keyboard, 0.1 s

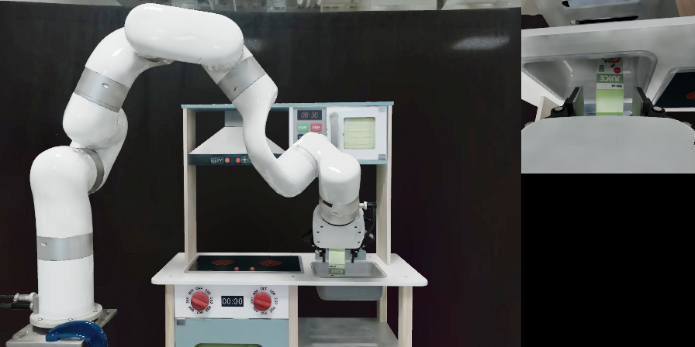R 171 224 1036, 11 70 70, -99 1 15, 54. Camera 269, 0 4 100, 100 1 0

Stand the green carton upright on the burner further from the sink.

> d1 f9 w9 x5
